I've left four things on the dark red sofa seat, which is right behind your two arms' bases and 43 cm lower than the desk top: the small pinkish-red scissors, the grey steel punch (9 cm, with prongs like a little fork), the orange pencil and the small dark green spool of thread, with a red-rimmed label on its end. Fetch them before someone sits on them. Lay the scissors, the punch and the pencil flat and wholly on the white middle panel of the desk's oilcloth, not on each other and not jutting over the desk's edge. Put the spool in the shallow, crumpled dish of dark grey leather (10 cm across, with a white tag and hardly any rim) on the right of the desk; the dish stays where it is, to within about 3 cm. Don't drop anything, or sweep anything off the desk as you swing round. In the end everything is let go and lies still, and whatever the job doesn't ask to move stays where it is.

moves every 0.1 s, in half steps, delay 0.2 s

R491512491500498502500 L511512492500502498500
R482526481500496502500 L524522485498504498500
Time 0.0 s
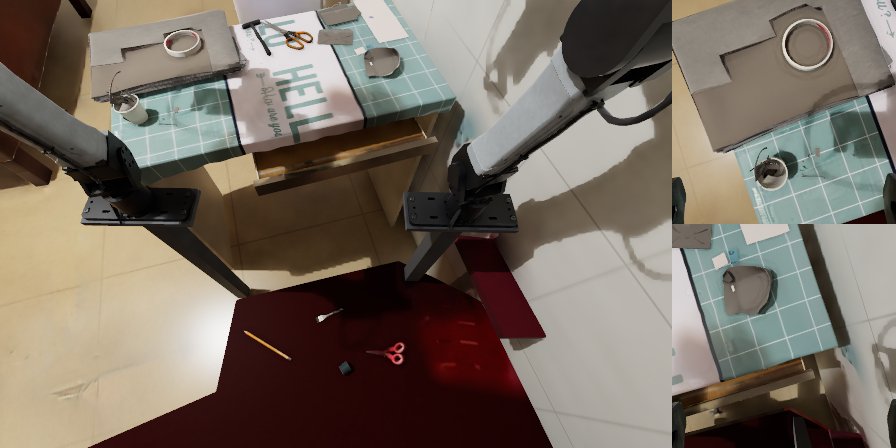C564 R545560391499589545600501501098 L393561395499589545600501499098

R471544465497494504500 L542536472499506496500
R458550456499492508500 L555536466501508494500
R463538462501494508500 L547526468505504495500
R463540464501494508500 L547526470505504493500
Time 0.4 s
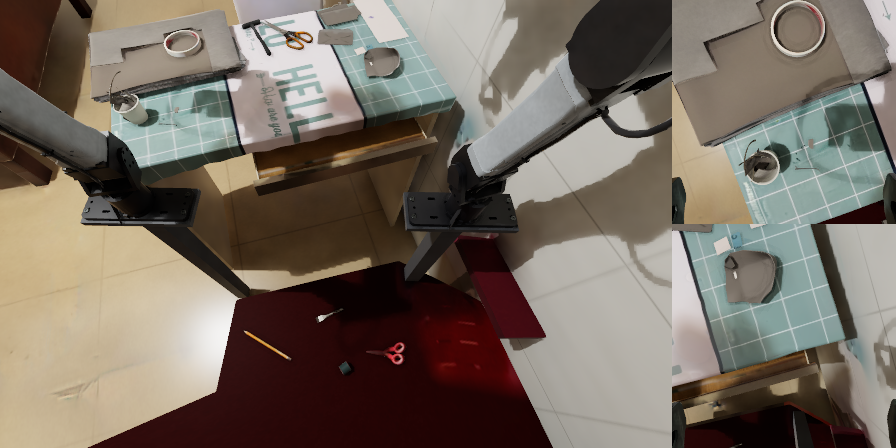C564 R543566387498590543600501504098 L397567392502591542600500495098

R458544466501494508500 L550532473503504492500
R457550462499492508500 L551536471501506492500
R457550460499492510500 L555536469499506492500
R457550462499492510500 L555536469499506490500
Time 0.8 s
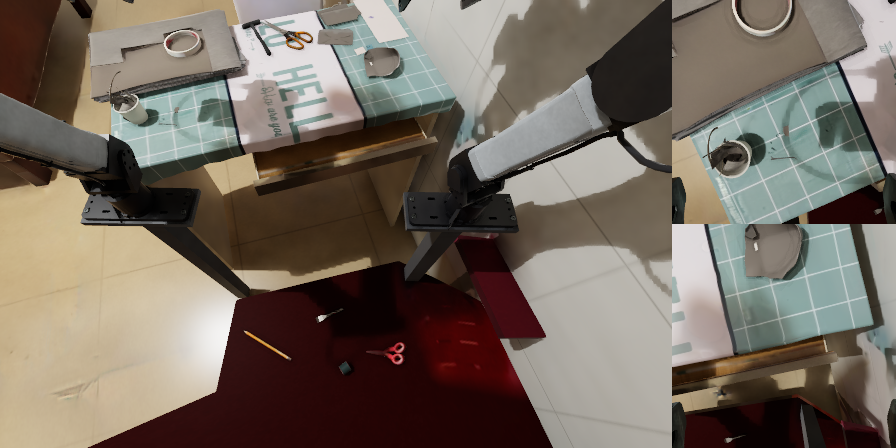C564 R536574381493591540599503510098 L406574385507591540599497490098

R459546462499492510500 L555534469499504490500
R457548460499492510500 L555534467497504490495
R457550460497492510500 L559532468497506490495
R459548460497492510500 L557532470497506490500
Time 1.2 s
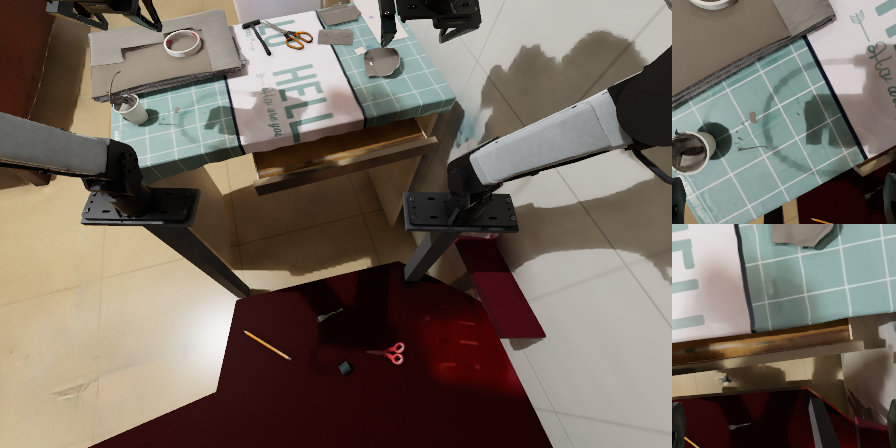C564 R530583374488592537598506517098 L415581379513592536598493483097

R458550458495490507500 L557532468495506491494
R456552455495490507500 L559532466493506491494
R460550458495490507500 L557530468493504491500
R462550456495490507500 L557532466493504491494
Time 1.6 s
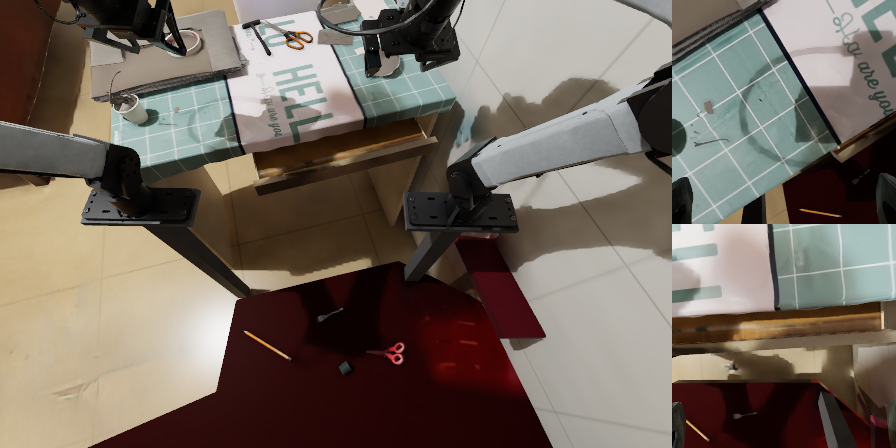C564 R523592367483593533597509524098 L426588373519593531596488476090

R460552456495490507500 L559534466493504493494
R460548456493490507500 L557530468493504493500
R460552454493490507500 L555532466493504495494
R460554454493490505500 L555536466493504495494
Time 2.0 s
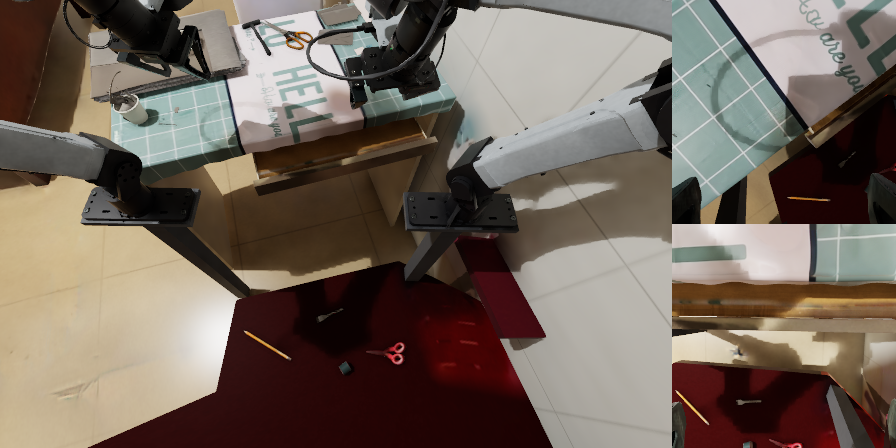C564 R517602359480594528594511532098 L436594367524594524594484469083

R464554454492490503500 L553538465490506497500
R464556452492488503500 L553542465490506499494
R464558452492488503500 L554544463492506499494
R467556451492488501500 L551542465494506499500
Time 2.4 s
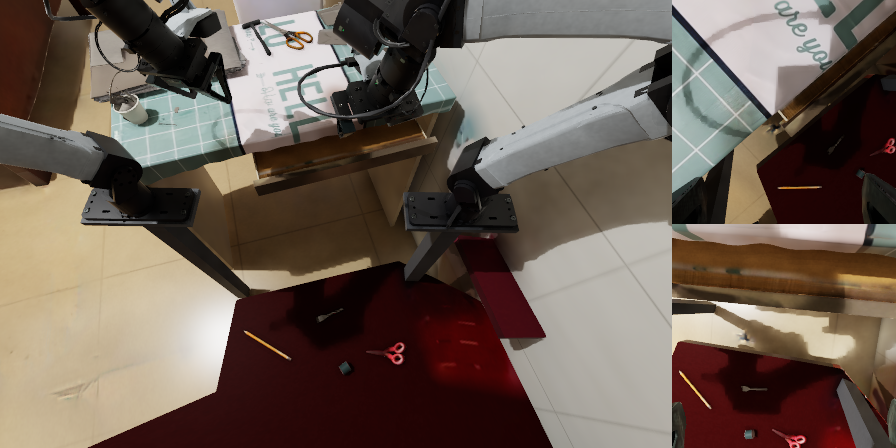C564 R512610351477595522591513539098 L445600360527595517591481463076

R469558449492488501495 L548546462494506501494
R467558447494488501495 L548548462494506501494
R471556449494488501500 L542548464496506501500
R473558448494488499500 L538552461496506501494
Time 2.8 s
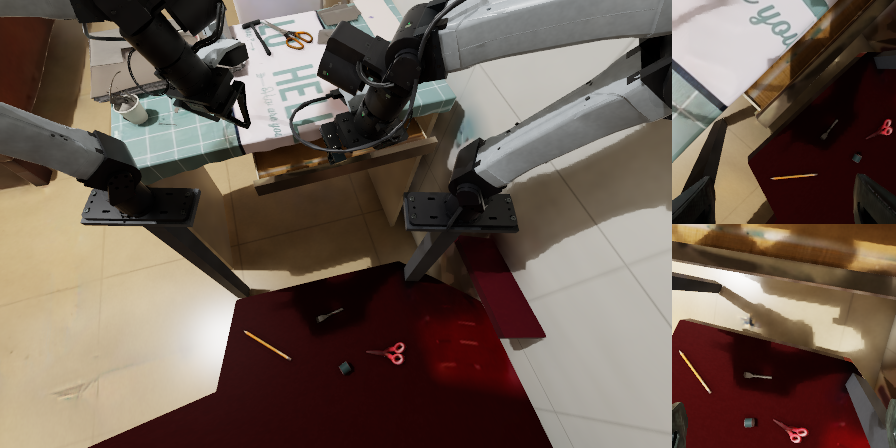C564 R507620343476596516587514546095 L453608352527596510588480456068

R475558448494488499500 L534554460498508502494
R477556448494488499500 L532552462498508502500
R482558445494488497500 L526558459497508504495
R484558443494488497500 L522560459498508502495
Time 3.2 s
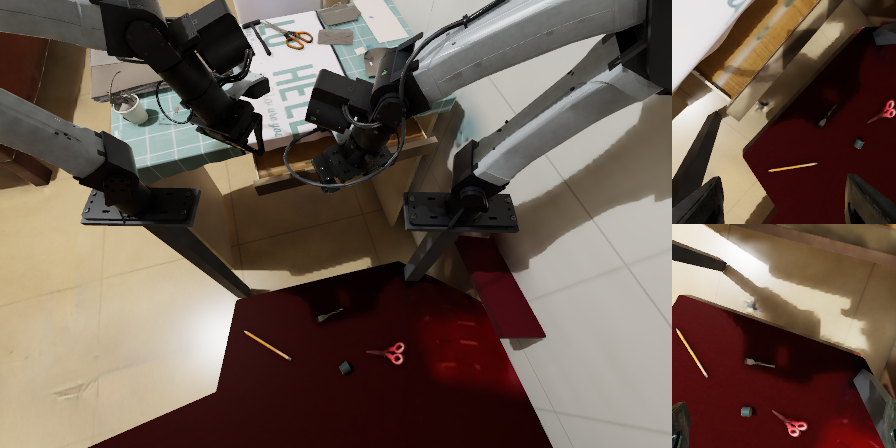C564 R503629334477597511583514554094 L459617344525597505585481450061

R488556444494488497500 L518558460500508502500
R494558443494488497500 L512562459499508504494
R498558441494486497500 L512564459500510502494
R500556443494488497500 L507562463500510502500
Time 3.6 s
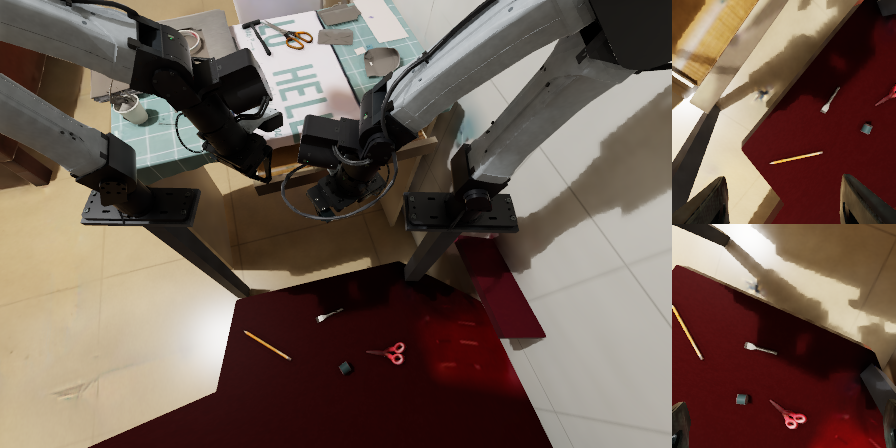C564 R500639325479597507578513561094 L461628336522598501581482444055

R506556442494488497500 L505564462502510502494
R511556439494488497500 L508564461502510502494
R514554441495488495500 L507562463502510502500
R521554440497488495495 L505566462502508502494
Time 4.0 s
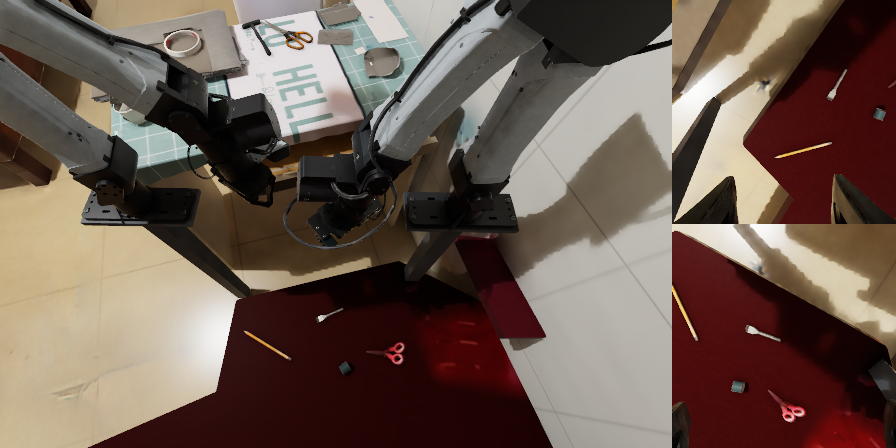C564 R501648316481598502572513568094 L461639329518598498577485438046

R523554441497488495495 L507566463502508502494
R526552445497488493500 L507564463502508502500
R530554446497490493500 L507566463502510500500
R534554446497490493500 L509568463502510500500
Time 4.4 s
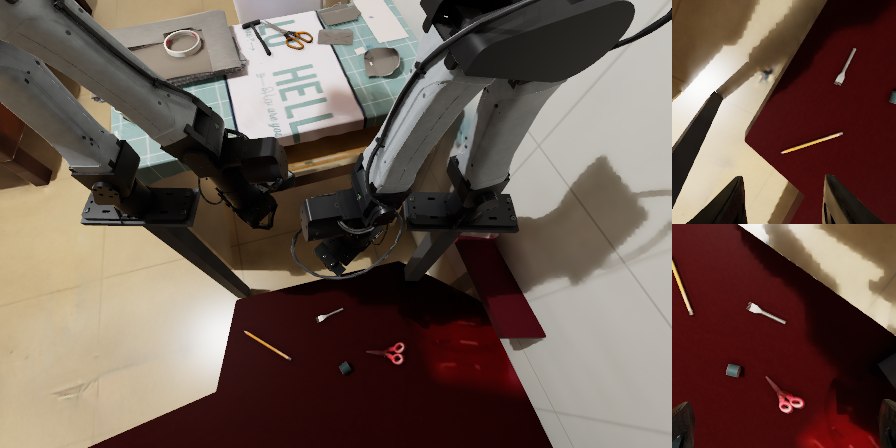C564 R503657306483599499566512574090 L461650322513599496572488432039

R536552447499490494500 L511566465502510500500
R540552449499490494500 L515568464502508500500
R542552449499490494500 L523566463502510500500
R541550453499490494500 L529562464502508498500
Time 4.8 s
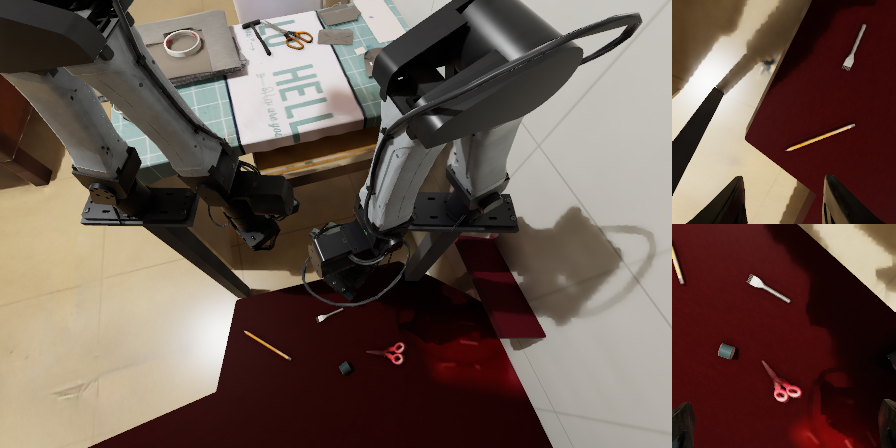C564 R508665297486599496559511580090 L460662315509599495567490426039

R541550453499490494500 L540562463502508498500
R540552449501492494500 L540566463504508499500
R535550451501492494500 L535564467504510501500
R539552451501492494500 L533566468506510503500
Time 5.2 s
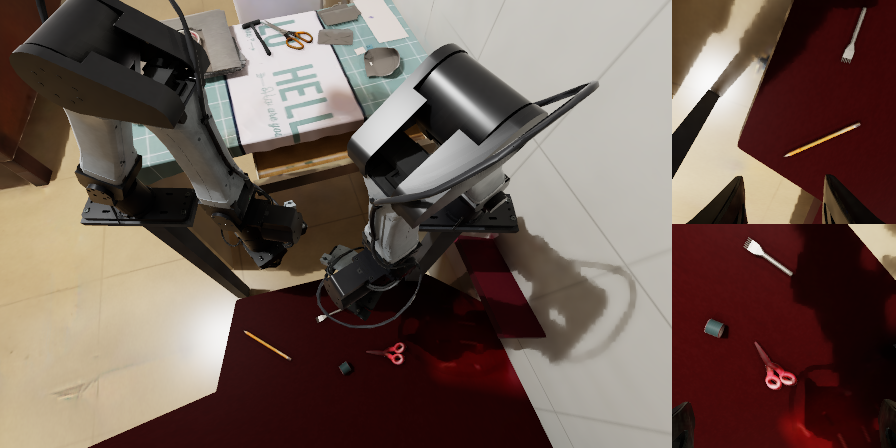C564 R514674289490599495552509585090 L463673309508600495562491422039

R542554458501494494500 L535564471505510505500
R546554462503494492500 L534562473505508505500
R548556464505494493500 L532564474505510507500
R548558464505494493500 L532564476507510509500
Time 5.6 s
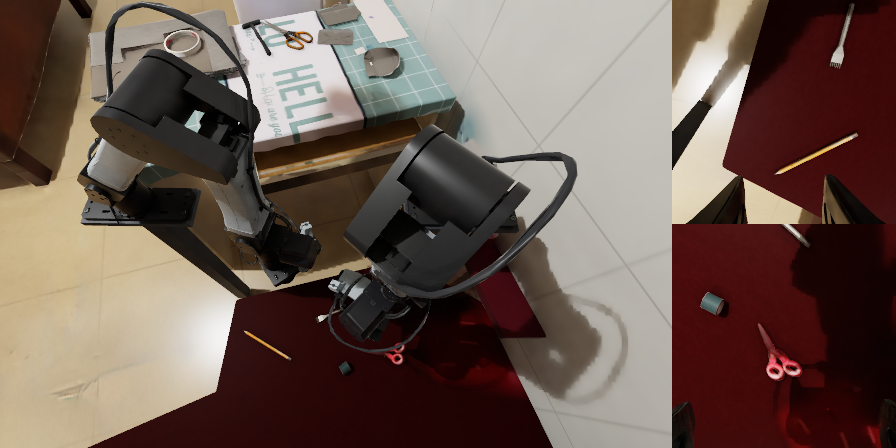C564 R520682280493600494546509589090 L470684302507600495557492418039

R547556470505494493500 L525564479508510511500
R550560475507494493500 L523564481508512511500
R552562477509494493500 L518566484510514514500
R549560481509494493500 L516564488510512516500
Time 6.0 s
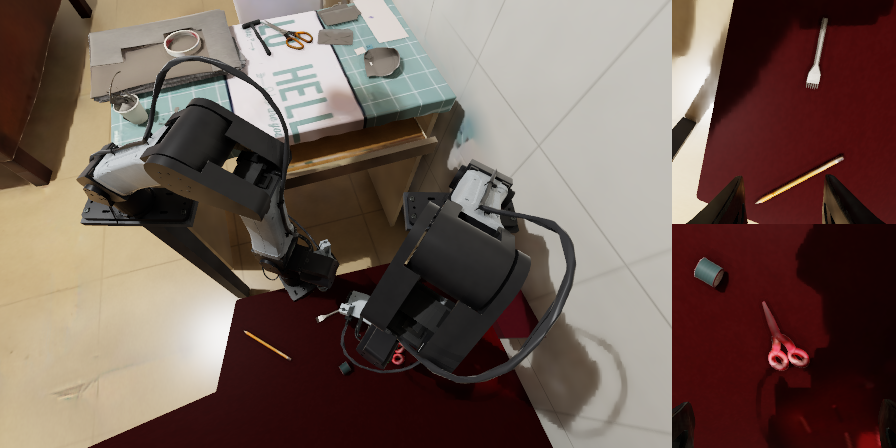C564 R526691272495600494540508591090 L480693297508600495553491416039

R549564485509494493500 L518566488510512516500
R548566489511496493500 L518566488510514516500
R548566493513496494500 L511564492510514516500
R545560496513496496500 L505562495510512518500
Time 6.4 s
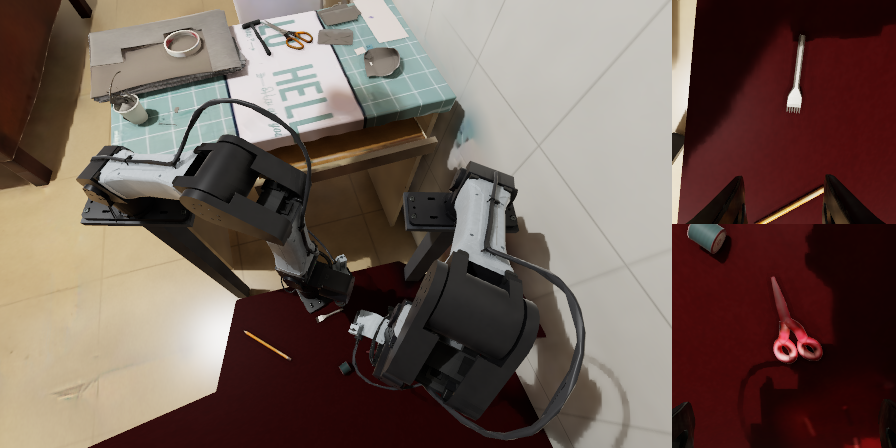C564 R532701264497600494534507594090 L488703292507600495549492413039

R540554506513498496500 L496556499512510518500
R536548517515500494500 L494550501510510516500
R531542525515500494500 L488542502510510516500
R528534528517500494500 L483536506510508516500
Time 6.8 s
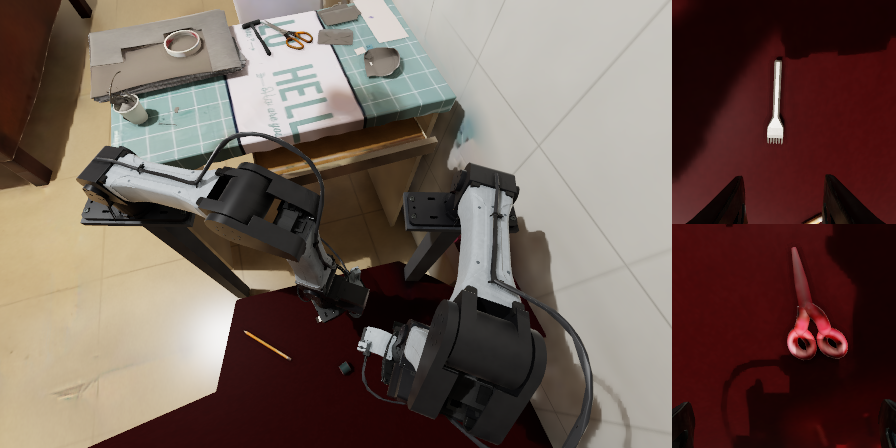C564 R537710258497600493531508595090 L496712289506600496546494411039

R526530532517500494500 L483530506510508514500
R526526532517498496500 L481528507508506513500
R523526536517498496500 L479526509508506513500
R523524540517498496500 L479526509508506513500
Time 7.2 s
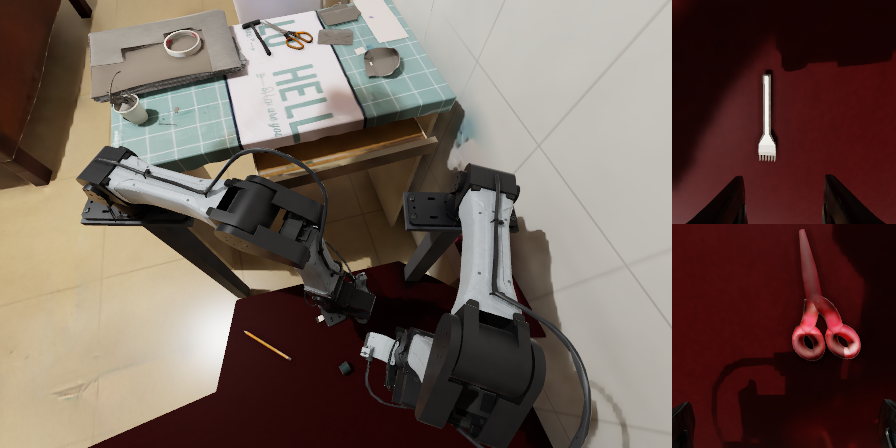C564 R539715255498600493530508595090 L498716287504600497544495410039

R521526539517500496500 L479526509508506513500
R521524537517500496500 L479526507507506511500
R519518537517500496500 L477520509507504511500
R516512541517500496500 L472516510507504511500
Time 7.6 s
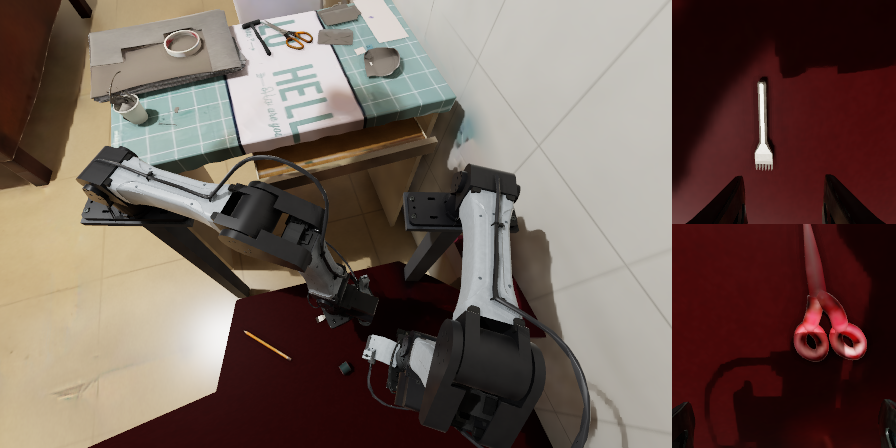C564 R540718255498600493529507595090 L500718287503600497543496410039

R514510542517500496500 L472514510507504511500
R514510544517500496500 L475512508507504511500
R514510542517500496500 L475512508507504509500
R514510542517500496500 L474512510507504509500
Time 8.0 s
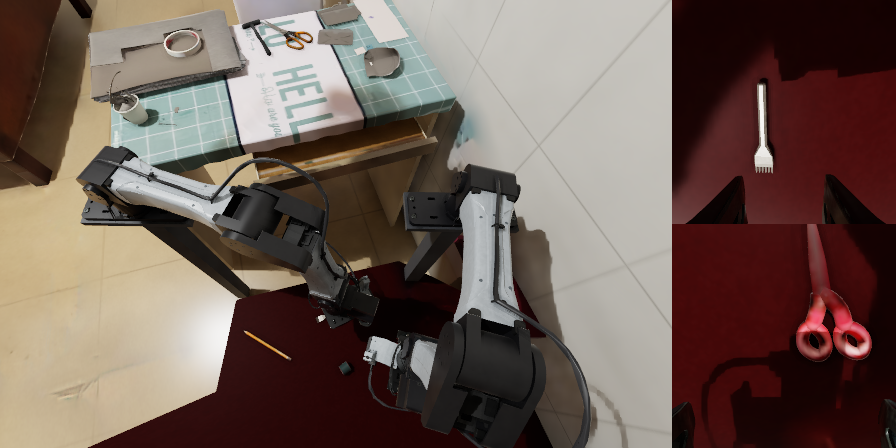C564 R541718254498600493529507595090 L500719287503600498543497410039

R513508538515500496500 L477512509507504509500
R508504527510500497500 L483508508505502507500
R504500513 L491504505
hold
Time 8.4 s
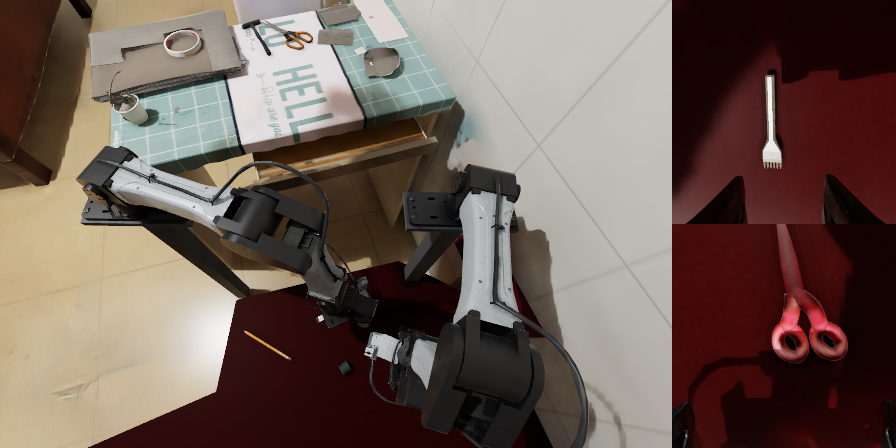C564 R542719258500600499529501596090 L497721288499600500541500409039

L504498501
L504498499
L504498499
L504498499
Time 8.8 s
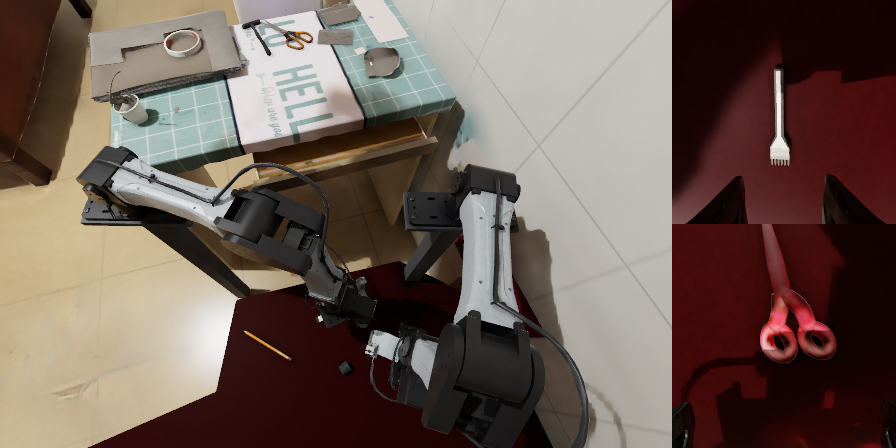C564 R542719259500600501529499596090 L496721288498600501541502409039

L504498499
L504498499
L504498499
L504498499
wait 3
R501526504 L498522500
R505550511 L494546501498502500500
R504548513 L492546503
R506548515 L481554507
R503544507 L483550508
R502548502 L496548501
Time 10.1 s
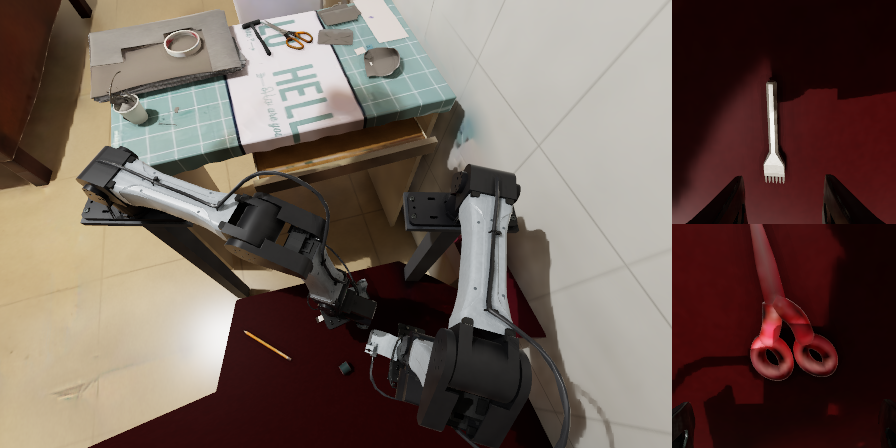C564 R543726261501600501529499596090 L496726288499600501541501409039

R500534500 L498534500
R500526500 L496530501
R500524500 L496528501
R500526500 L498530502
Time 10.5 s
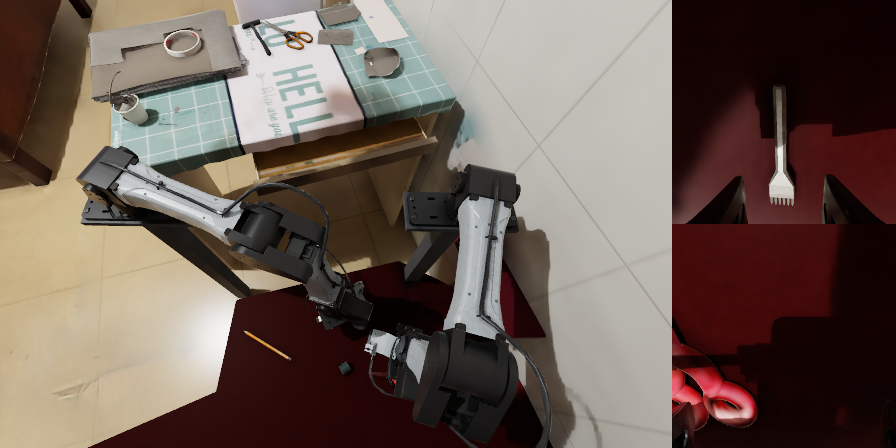C564 R543732261501600501529499596090 L495732288498600501540501409039

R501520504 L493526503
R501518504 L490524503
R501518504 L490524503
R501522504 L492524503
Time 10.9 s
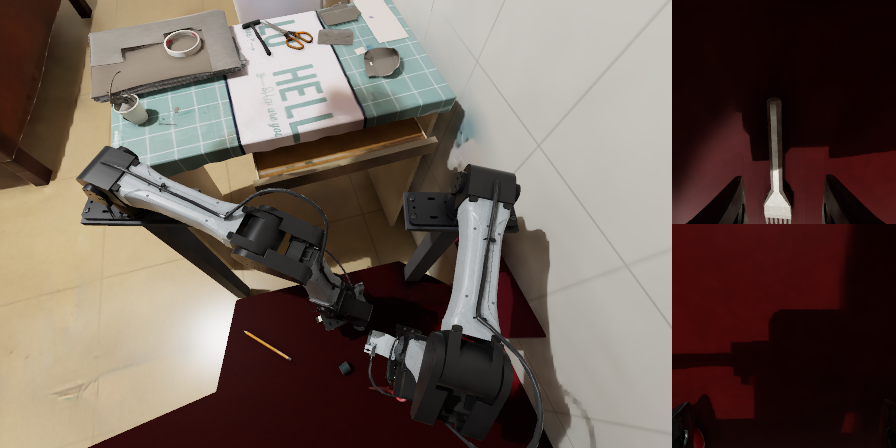C564 R543735261500600500529500596090 L496735288499600500540501408039

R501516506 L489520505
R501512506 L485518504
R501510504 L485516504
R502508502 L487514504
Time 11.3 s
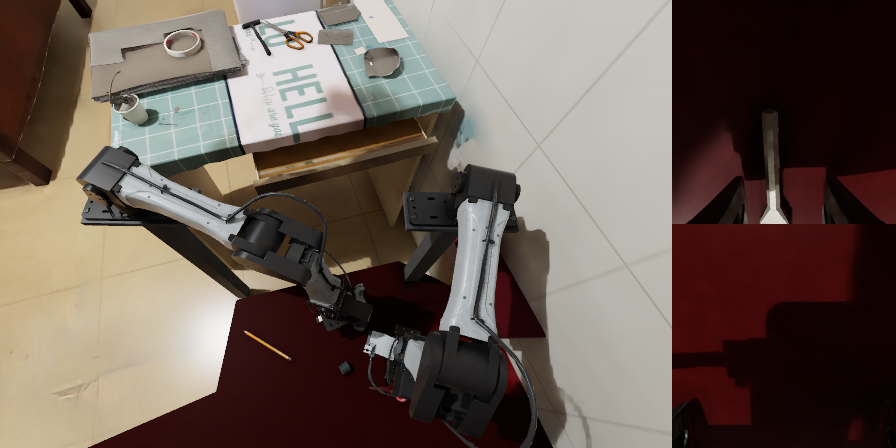C564 R543738261500600500529500596090 L496738288500600500540500408039

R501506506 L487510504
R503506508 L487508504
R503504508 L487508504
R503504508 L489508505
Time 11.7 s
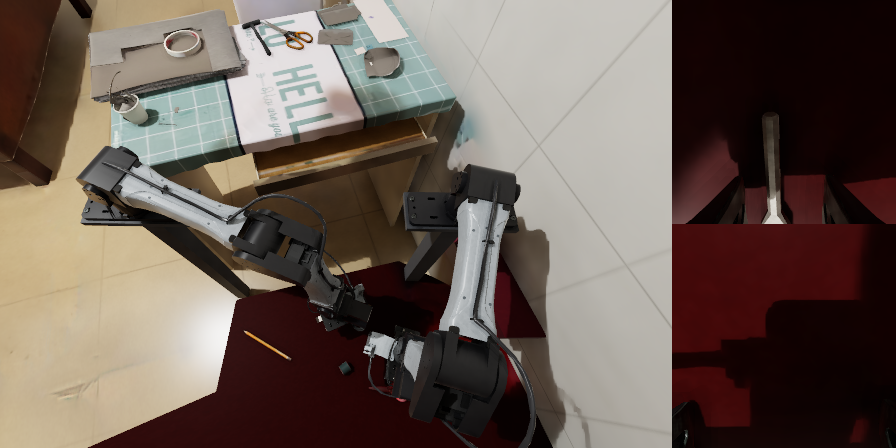C564 R543738260500600499529501596090 L496738288500600500540500408039

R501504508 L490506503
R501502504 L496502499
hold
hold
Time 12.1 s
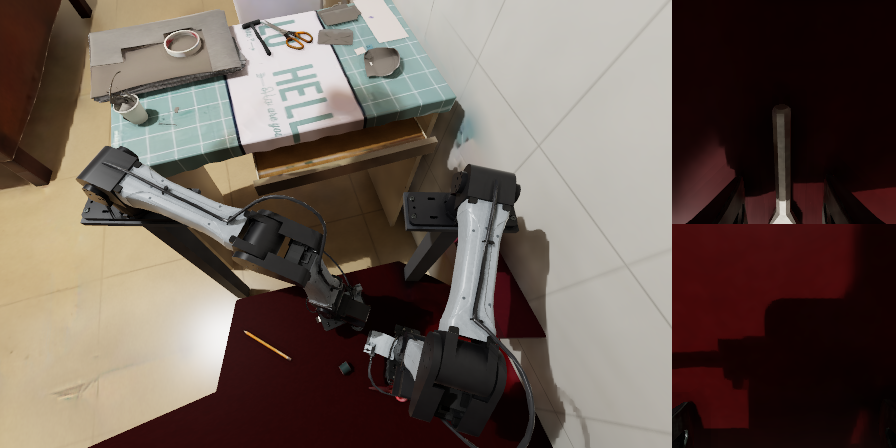C564 R543739261500600500529500596090 L495740289499600501540501408039

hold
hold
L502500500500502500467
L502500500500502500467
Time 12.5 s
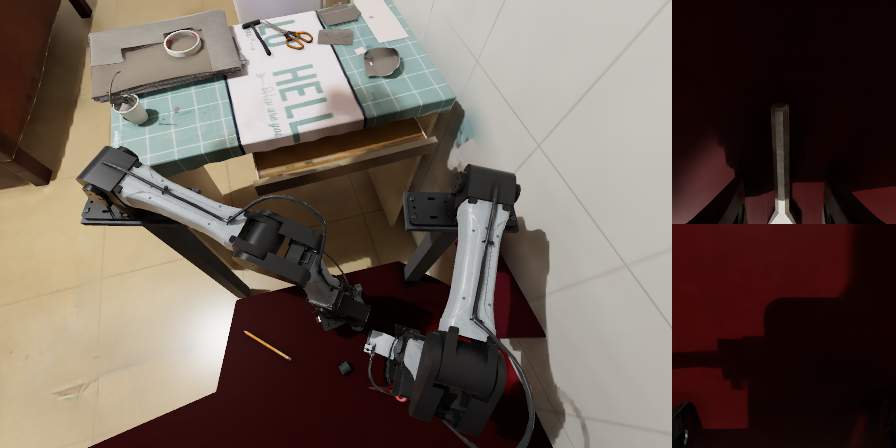C564 R543739261500600500529500596090 L495740288498600500540501408039

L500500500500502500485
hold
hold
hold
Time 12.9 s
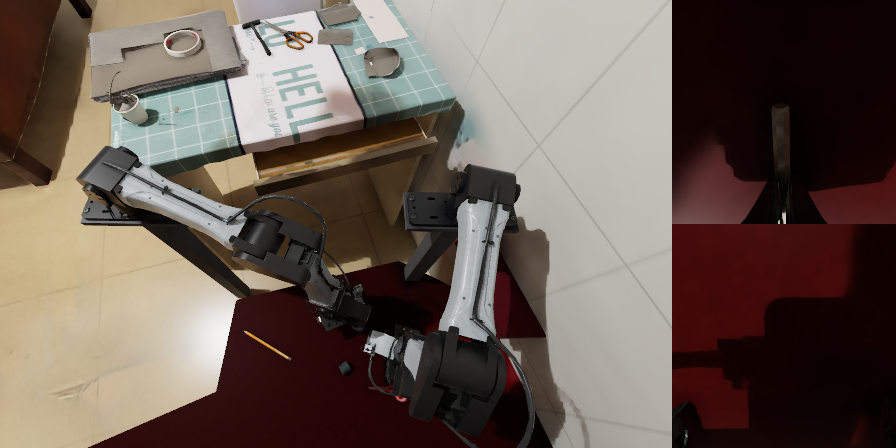C564 R543739261500600500529500596090 L495739288499600500539500408006

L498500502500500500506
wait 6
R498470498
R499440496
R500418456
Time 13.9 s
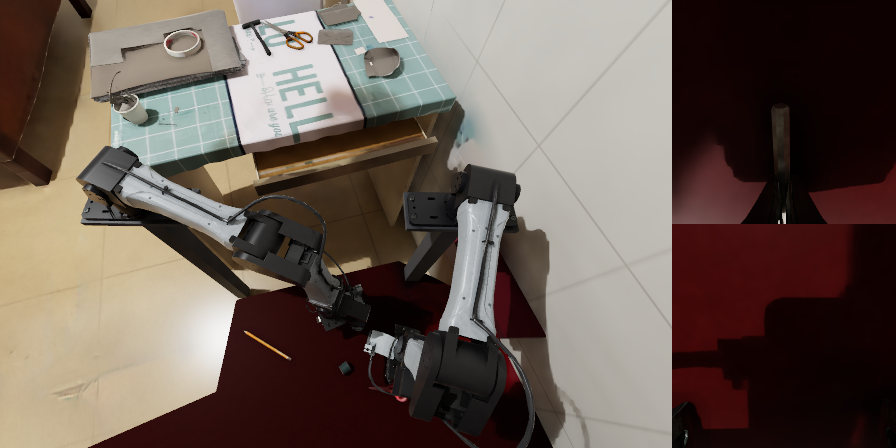C564 R543739262500600500529500596090 L495739288498600500539501408006

R495410394492498503500
R494428372490498503500
R494444390493500503500
R496468445
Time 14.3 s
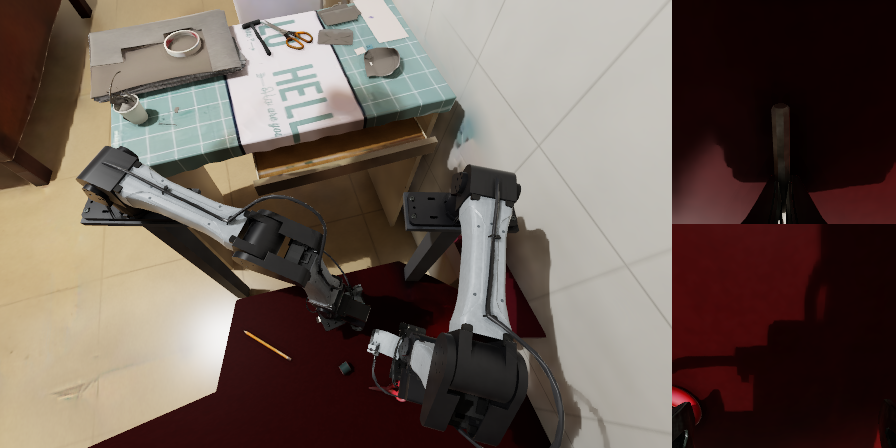C564 R545729258501600501528499596090 L495739288499600500539500408006

R499478478508504499500
R500478484510504499500
R500476474506502499500
R496472455
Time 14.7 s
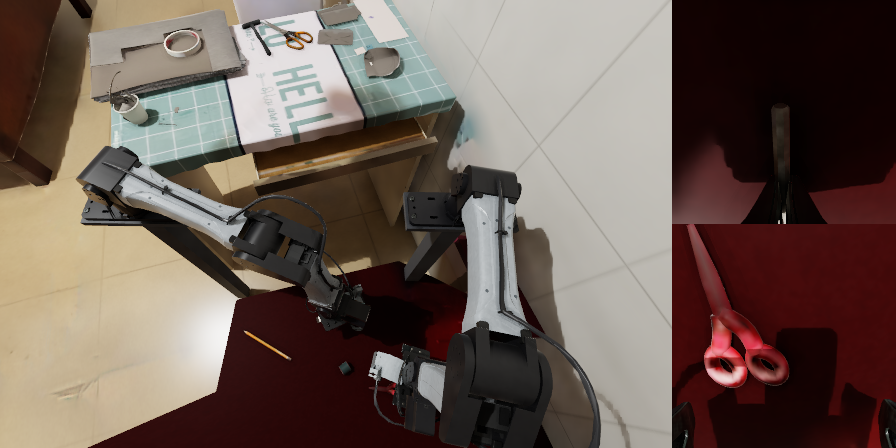C564 R545725248500600499528501596090 L495739288499600500539500408006

R494474457
R494474459
R495476463
R497474461
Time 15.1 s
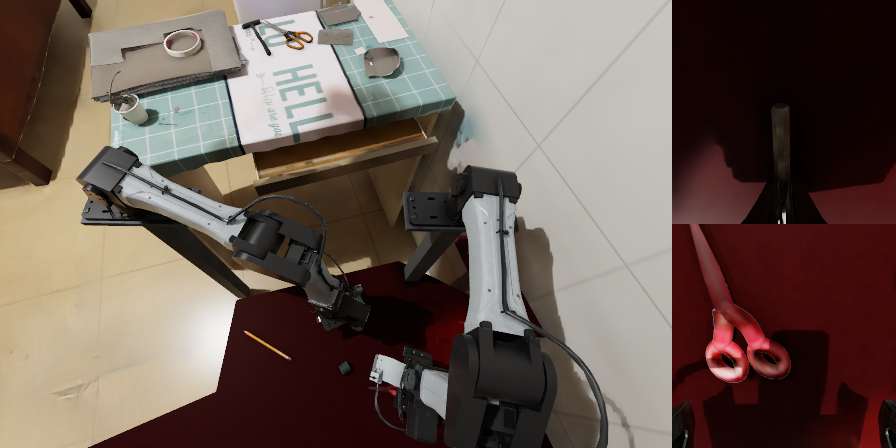C564 R545724246500600501529499596090 L495739288499600500539500408006

R496474457
R494472455
R494474459
R495476467
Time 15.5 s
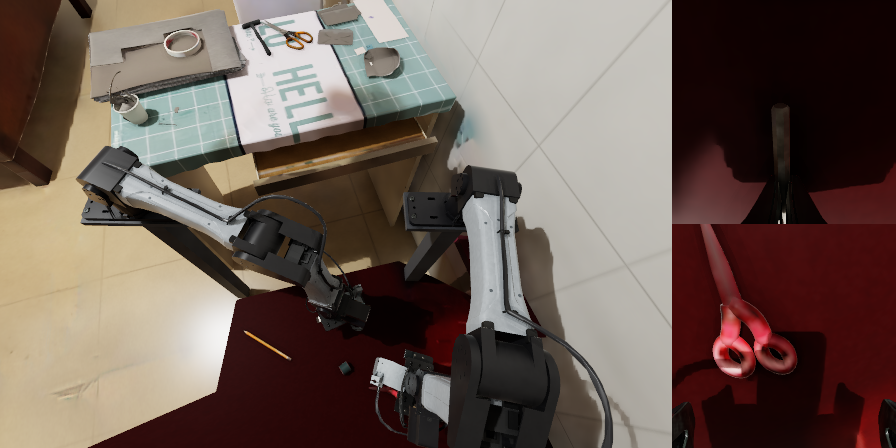C564 R545723244501600502529498596090 L495739288499600500539500408006

R496478471
R496480473
R494480471
R494480471
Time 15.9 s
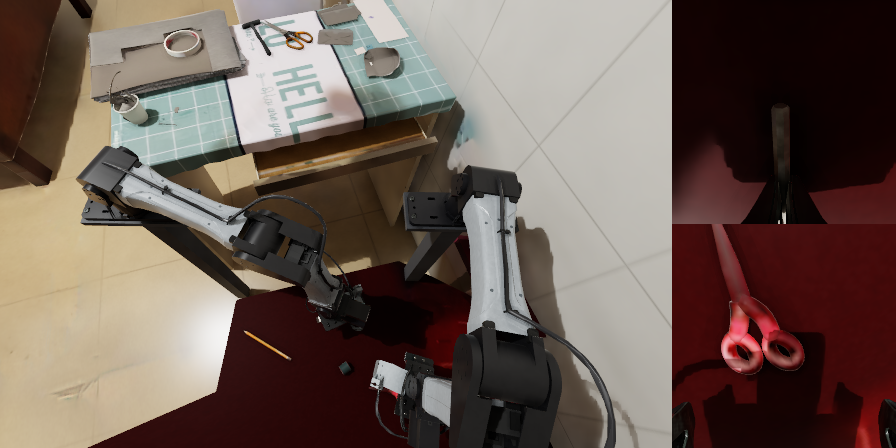C564 R545723243501600502529498596090 L495739288499600500539500408006

R494482471
R495486479
R499494494
R501500506
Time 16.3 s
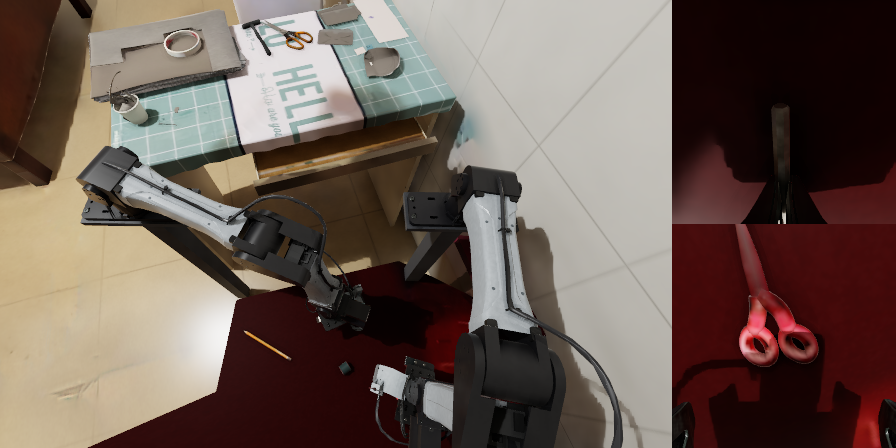C564 R545720240500600500529500596090 L495739288499600500539500408006

R501504508
R501504506
R501504506
R499504504
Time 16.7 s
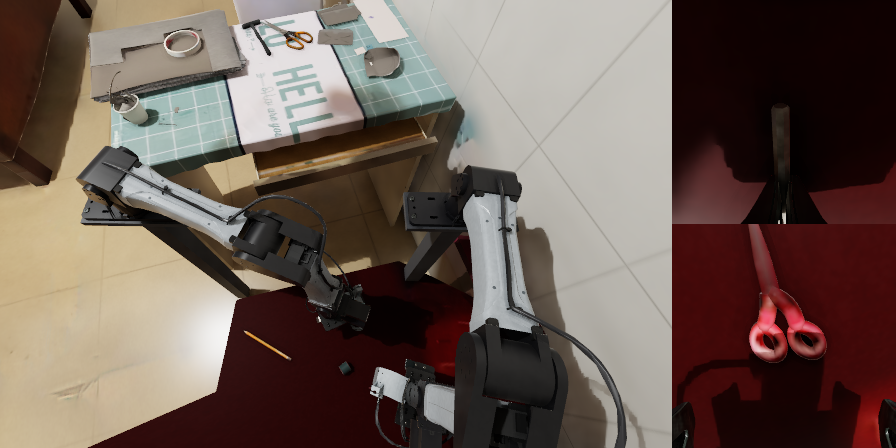C564 R544720239500600500529500596090 L495739288499600500539500408006

R499502504
R501502504
R499502504
R499502504
R499502504
R499528504
R499552504
R499572504
R502576512
R502564512
R501550506
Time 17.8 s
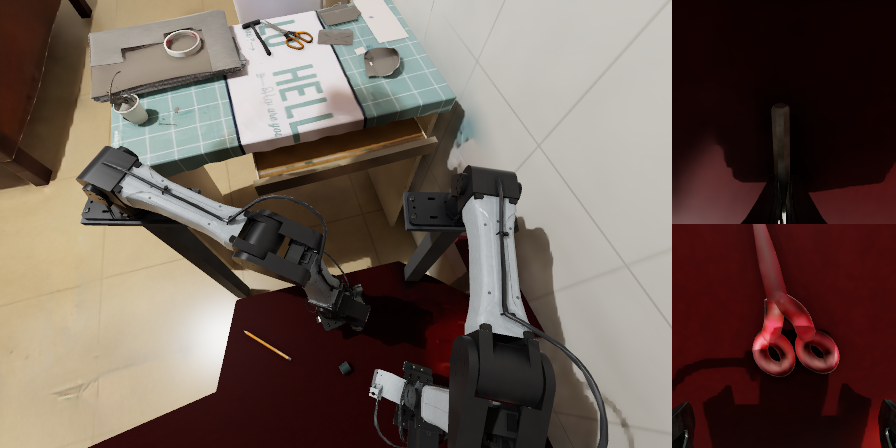C564 R544726238500600500529500596090 L495739288499600500539500408006

R500540502
R500534502
R501530508
R501530510
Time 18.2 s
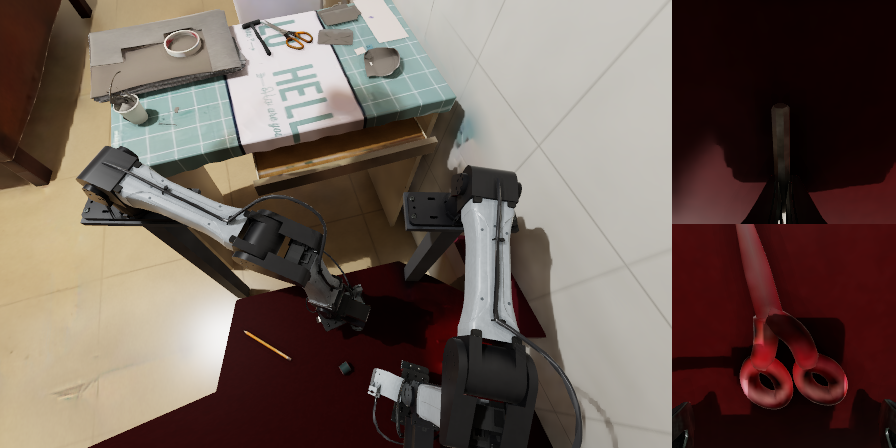C564 R544733238500600500529500596090 L495739288499600500539500408006

R502530512
R502530512
R502528514
R502526514
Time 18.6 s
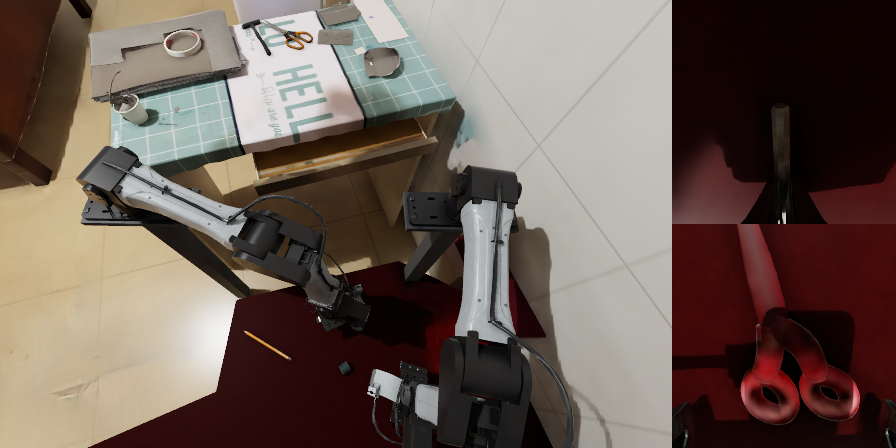C564 R544736238500600499529501596090 L495739288499600500539500408006

R502520512
R500516512
R500514512
R502514512
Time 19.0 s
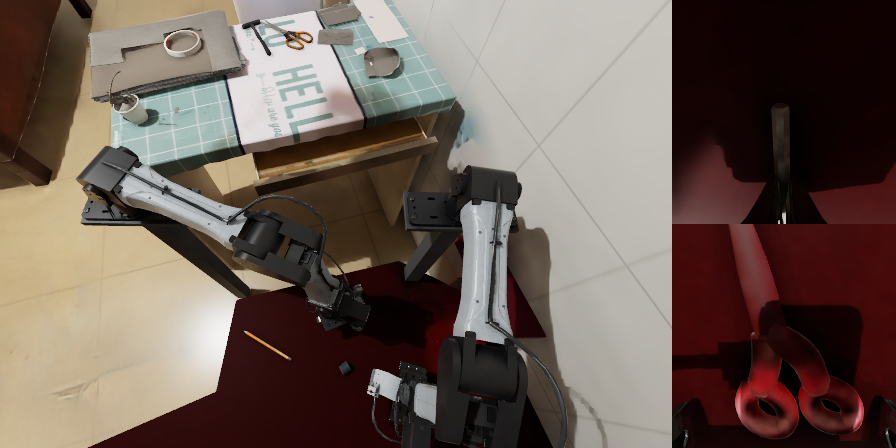C564 R544737238500600499529501596090 L495739288499600500539500408006

R502514512
R502512512
R501508508
hold
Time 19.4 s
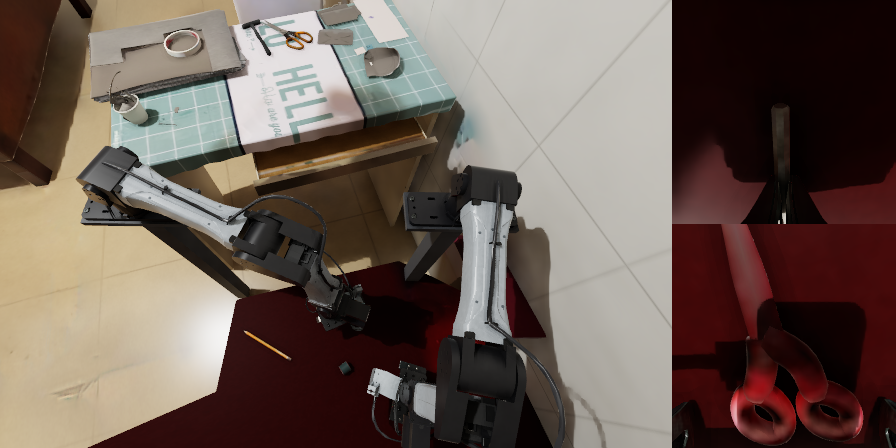C564 R544739239500600500529500596090 L495739288499600500539500408006

hold
hold
R500500502502500500462
R500500502502500500462
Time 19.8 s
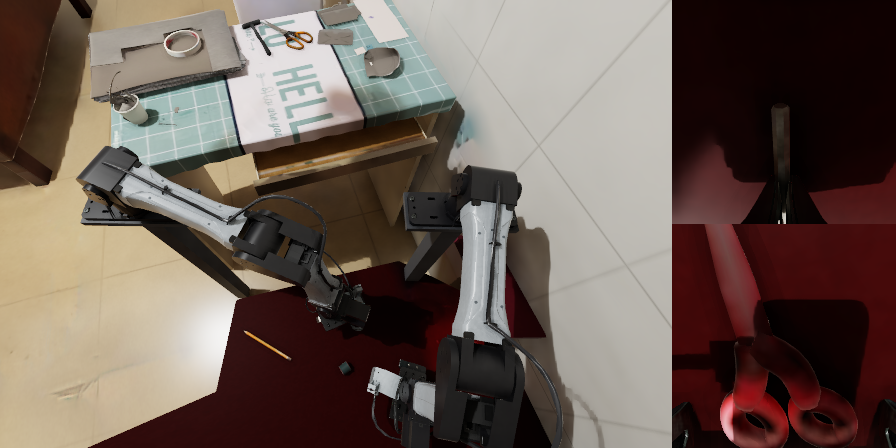C564 R544739239500600500529500596090 L495739288499600500539500408006

R500500502502500500481
R500500502500500500493
R499500504500500500493
R499500504500500500493
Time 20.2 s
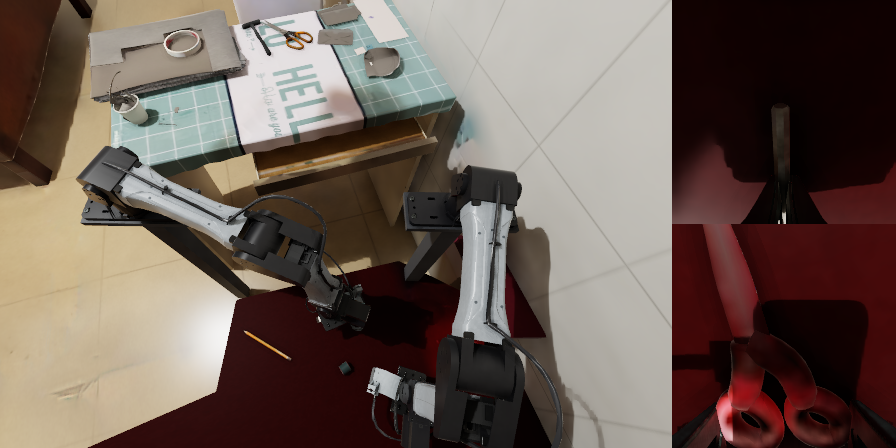C564 R544739239500600500529500596060 L495739288499600500539500408006

hold
hold
hold
hold
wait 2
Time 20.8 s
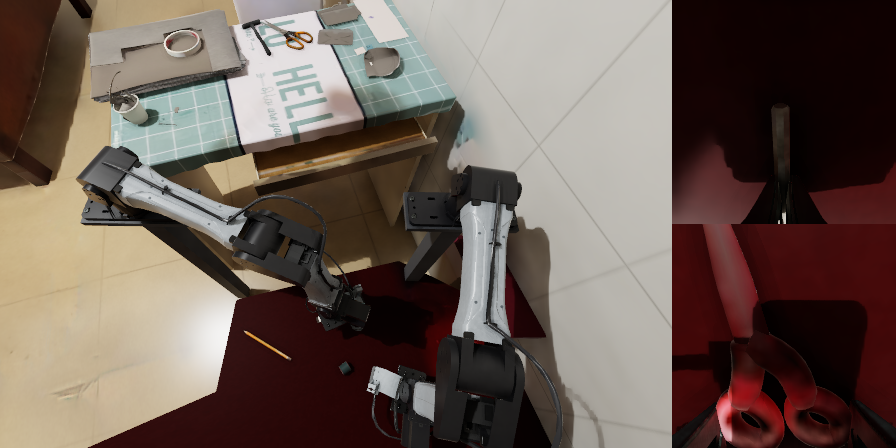C564 R544739240500600501529499596060 L495739288499600500539500408006

R500482498 L500482500
R500464498 L500464500
R496430501 L498430502500496498500
R489398490496502501490 L517398492497494492500
R474382484488506502490 L526370490494488483500
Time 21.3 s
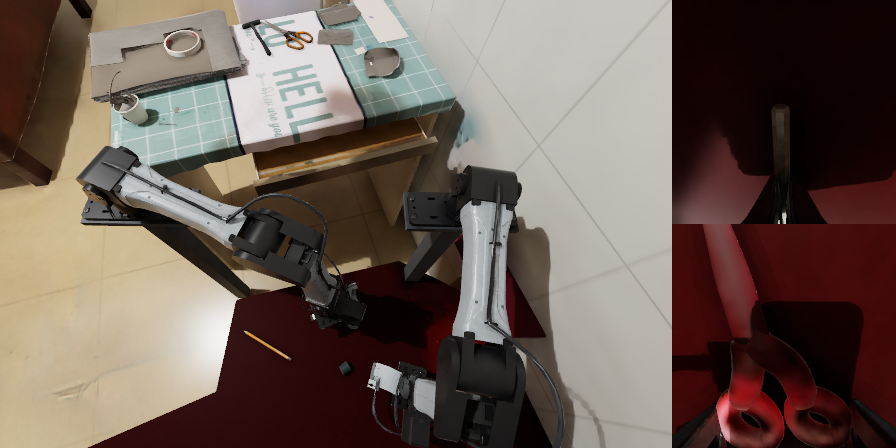C564 R545738244501600504529496596060 L488739291493600502539505408006

R460382484481506503490 L530360490492482475500
R450392509483508504490 L514362498492476475500
R449404529487508504490 L497372506493472477500
R450412539489506505490 L494378511493468479500
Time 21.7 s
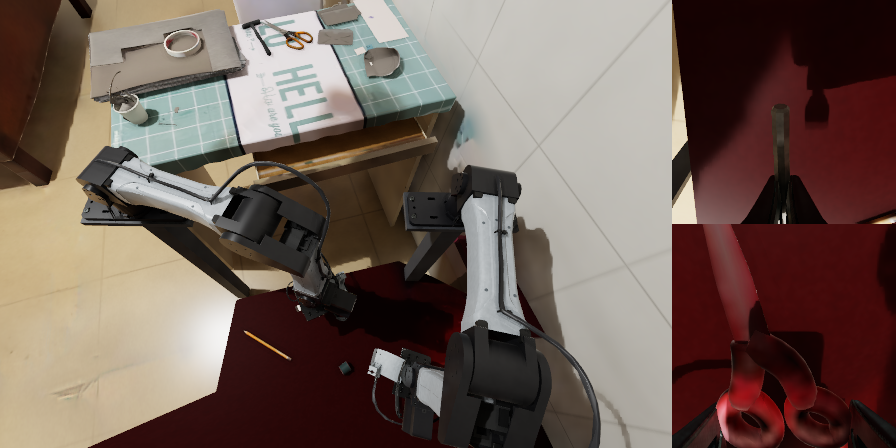C564 R543722251501600505532494595060 L480720294489599504542508410006

R446412537487506504490 L496378516495464479500
R436410535485506506490 L509374521493462477500
R430408538485506506490 L517370525493460477500
R425408544485506506490 L524366532495458479500
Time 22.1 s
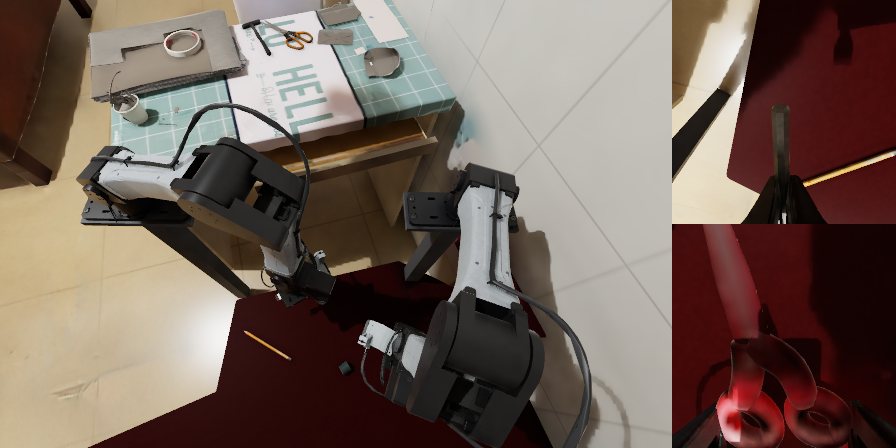C564 R537708265502600507539493592060 L469701299489599503554508416006

R424408550487506506490 L523366536497458481500
R423408556489506507490 L518366543498458488500
R423410558491504507490 L509368552499456492500
R424410564493504505490 L502370559499456496500
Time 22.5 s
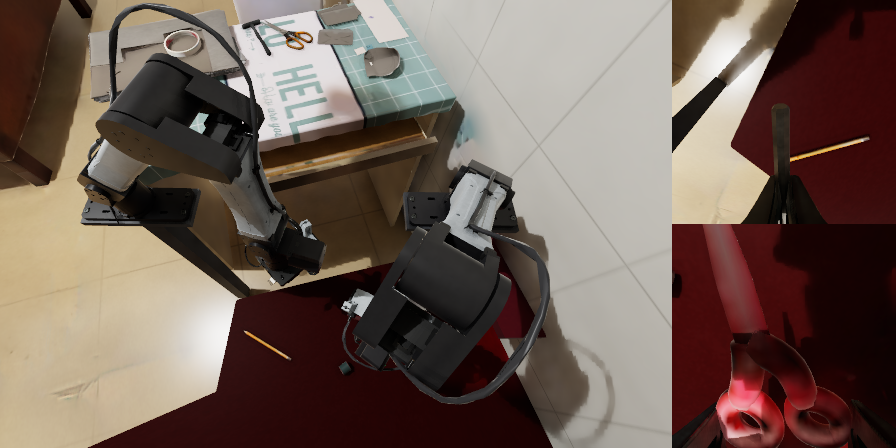C564 R527694278502600503548496587060 L468679305496600500569503428006

R431410573495502503490 L493372564500456498500
R440408582500502502490 L486376569500458500500
R449408588500502498490 L478378572500458502500
R459406591503502496490 L467384576499458504500
